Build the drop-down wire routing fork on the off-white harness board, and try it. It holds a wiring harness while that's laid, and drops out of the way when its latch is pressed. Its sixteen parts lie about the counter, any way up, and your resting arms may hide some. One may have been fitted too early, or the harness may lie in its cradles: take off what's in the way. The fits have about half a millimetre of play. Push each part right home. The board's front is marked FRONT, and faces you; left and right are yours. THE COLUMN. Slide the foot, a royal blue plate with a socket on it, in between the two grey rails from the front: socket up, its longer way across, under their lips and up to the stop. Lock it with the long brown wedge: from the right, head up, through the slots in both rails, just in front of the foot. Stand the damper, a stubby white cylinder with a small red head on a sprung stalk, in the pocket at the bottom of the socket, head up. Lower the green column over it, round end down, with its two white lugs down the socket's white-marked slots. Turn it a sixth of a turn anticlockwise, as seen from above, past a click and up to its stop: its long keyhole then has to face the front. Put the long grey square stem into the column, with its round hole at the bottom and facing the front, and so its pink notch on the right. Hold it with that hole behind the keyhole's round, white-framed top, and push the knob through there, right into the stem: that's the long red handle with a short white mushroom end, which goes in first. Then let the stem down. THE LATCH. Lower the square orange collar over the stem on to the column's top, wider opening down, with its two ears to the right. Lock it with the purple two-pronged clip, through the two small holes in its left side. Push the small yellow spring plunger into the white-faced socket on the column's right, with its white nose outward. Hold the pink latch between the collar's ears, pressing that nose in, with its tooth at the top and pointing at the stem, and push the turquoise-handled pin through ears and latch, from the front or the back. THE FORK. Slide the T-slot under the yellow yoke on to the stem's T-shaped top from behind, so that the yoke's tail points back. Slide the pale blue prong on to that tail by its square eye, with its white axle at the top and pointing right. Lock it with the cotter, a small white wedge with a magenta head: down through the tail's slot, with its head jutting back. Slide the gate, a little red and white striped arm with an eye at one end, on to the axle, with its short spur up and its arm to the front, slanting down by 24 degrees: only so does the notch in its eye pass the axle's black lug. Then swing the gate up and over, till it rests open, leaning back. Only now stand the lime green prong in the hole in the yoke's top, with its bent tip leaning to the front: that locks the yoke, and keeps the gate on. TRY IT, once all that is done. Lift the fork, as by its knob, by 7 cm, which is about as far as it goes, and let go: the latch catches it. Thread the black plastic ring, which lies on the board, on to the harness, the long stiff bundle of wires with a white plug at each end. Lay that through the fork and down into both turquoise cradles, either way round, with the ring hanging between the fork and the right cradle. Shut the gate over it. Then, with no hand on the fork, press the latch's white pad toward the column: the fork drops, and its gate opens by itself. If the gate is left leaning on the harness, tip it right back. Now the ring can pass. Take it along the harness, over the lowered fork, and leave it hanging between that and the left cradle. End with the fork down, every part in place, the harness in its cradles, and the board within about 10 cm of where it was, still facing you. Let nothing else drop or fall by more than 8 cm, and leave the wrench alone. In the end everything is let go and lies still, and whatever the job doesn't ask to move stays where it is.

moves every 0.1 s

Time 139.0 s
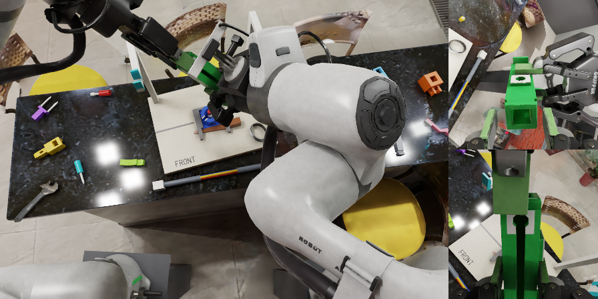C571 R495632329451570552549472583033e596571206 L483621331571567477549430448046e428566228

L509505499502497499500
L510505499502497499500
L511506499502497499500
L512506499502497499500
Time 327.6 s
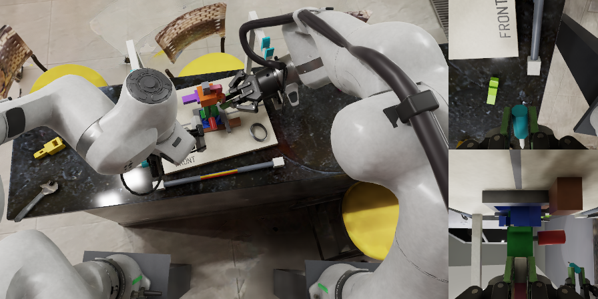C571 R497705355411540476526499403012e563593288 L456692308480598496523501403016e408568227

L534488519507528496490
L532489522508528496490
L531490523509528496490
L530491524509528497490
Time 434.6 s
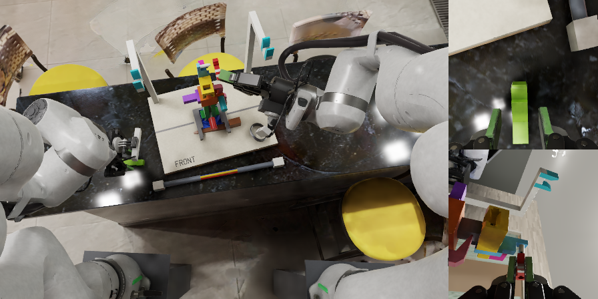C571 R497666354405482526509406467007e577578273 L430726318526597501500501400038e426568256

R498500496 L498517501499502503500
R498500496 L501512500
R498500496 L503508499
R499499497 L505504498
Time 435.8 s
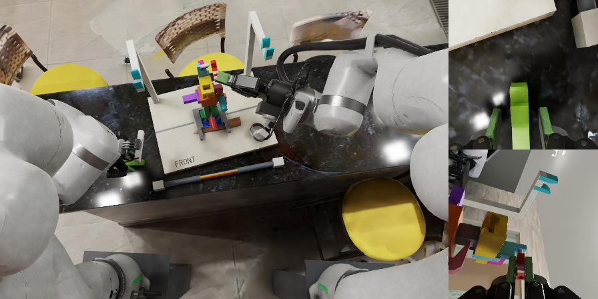C571 R496666353405482526508406466007e577578272 L430729318524597499499500400038e434570261

R498501500
R498501500
R497502500
R496502500
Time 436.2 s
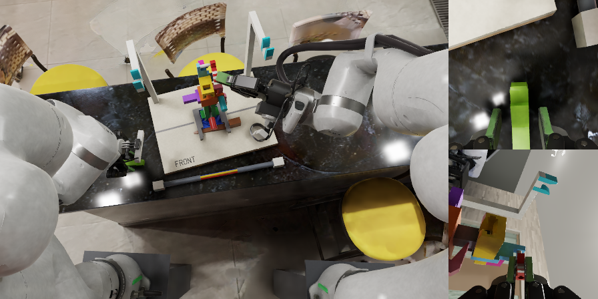C571 R495665353405482526509406466007e577577272 L430729318524597499499500400038e434570261

R496502501
R496502501
R495502501
R495503500
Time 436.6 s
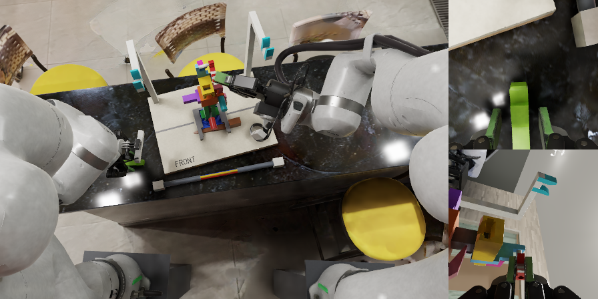C571 R494665353405481526509406466007e577577272 L430729318524597499499500400038e434570261

R494503500
R494503500
R495503500
R496502501
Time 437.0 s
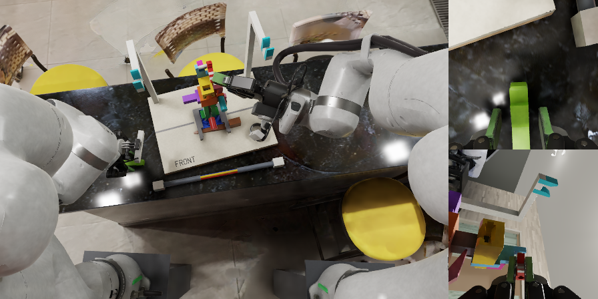C571 R493665352405482526509406466007e576577272 L430729318524597499498500400038e434570261

R497502501
R498502501
R498502501
R498502501
R498502501
R499501501
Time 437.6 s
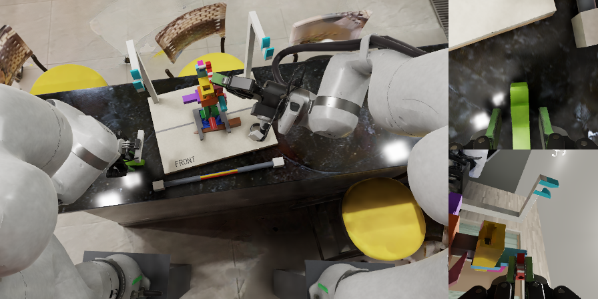C571 R493666352405482526508406466007e576577272 L430729318524597499499500400038e434570261

hold
hold
hold
hold
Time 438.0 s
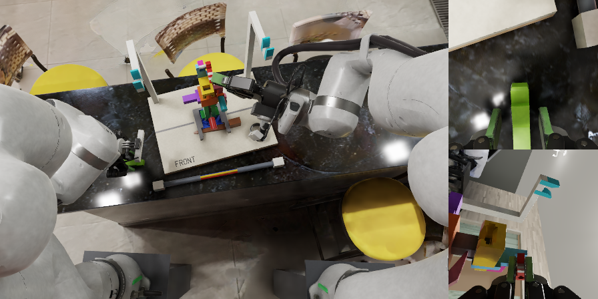C571 R493666352405482526508406466007e576577272 L430729319524597499499500400038e434570261

R503500501501499497493 L500501499500500500461
R505500502503498495493 L500501499500500500461
R506499501504498495493 L500501499500500500464
R505499500503498496493 L500501499500500500474
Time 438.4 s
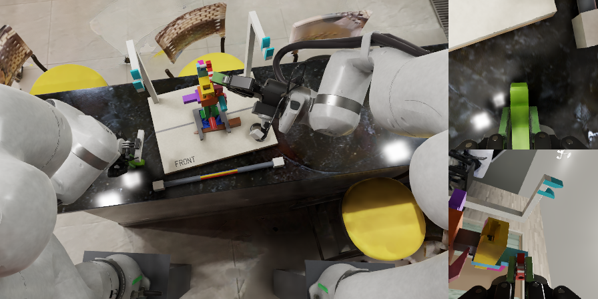C571 R493666353405485526505407464007e576577271 L430729319524597499499500400018e434570261

R505499500502498498493 L500501499500500500482
R504499499 L500501500500500500482
R504499499 L500501499500500500482
R504499499
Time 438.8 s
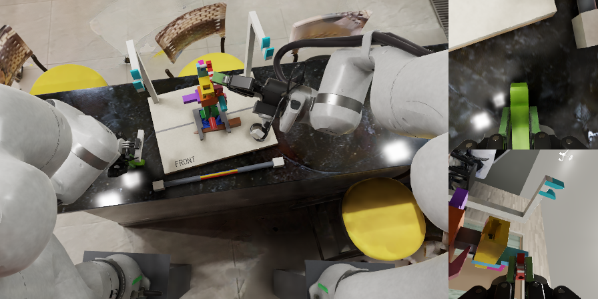C571 R493666353404486526503407463007e576576270 L430729319524597499499500400018e434570261

R504499499
R503499500
R501499500
R500498499
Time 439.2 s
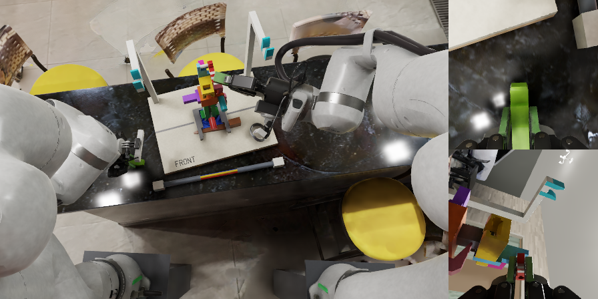C571 R494666353404487525503407462007e576576270 L430729319524597500500500400018e434570261

hold
hold
hold
hold
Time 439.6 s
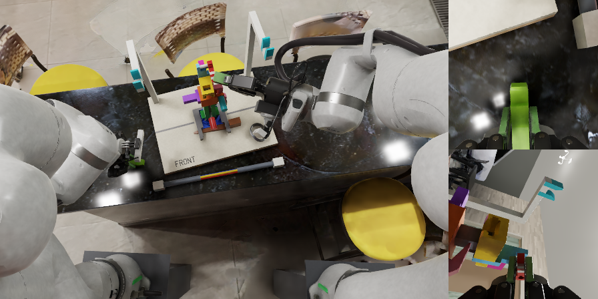C571 R494665353404487525503407462007e576576270 L430729319524597500500500400018e434570261

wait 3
R500500500
R499500500498500501493
hold
R498500500
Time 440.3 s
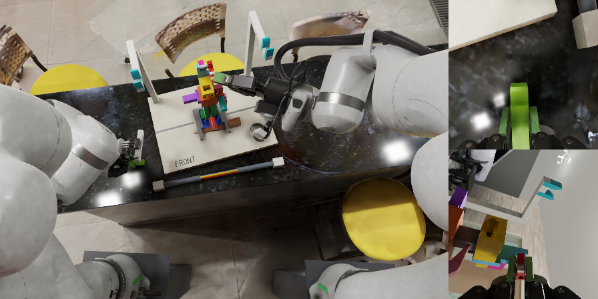C571 R494665353404486524504407463007e576576270 L430729319524597500499500400018e434570261

hold
R498501500
R498501500
R497501500
R496501500
R495501500
R494501500
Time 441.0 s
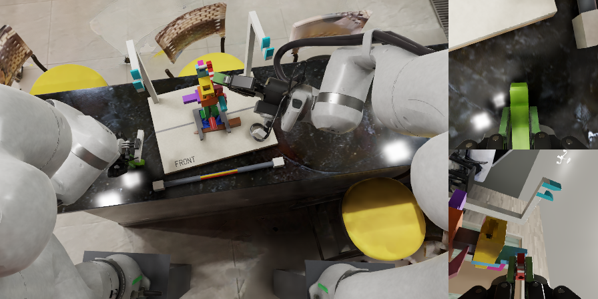C571 R494665352404486524505407464007e576576270 L430729319524597500499500400018e434570261

R493501500
R494501500
R494501501
R495501501
R495501501
R495501501
